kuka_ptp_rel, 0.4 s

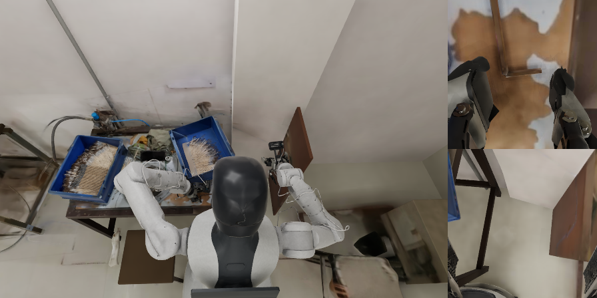R joints -66 -41 79 -134 -50 32 76, 459 -249 290, 79 10 -60, 12 -99 0, 120. L joints -20 -56 63 -101 25 -14 -3, 336 165 27, 0 -42 -91, -100 -1 0, 49. Camera -163 40 1395, 52 -2 -85, -3 -100 1

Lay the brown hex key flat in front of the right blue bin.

L: PTP_REL {A1 -10.83, A2 3.44, A3 -3.06, A4 -8.58, A5 -6.15, A6 -4.13, A7 -8.41}
L: GRIP(50.0)
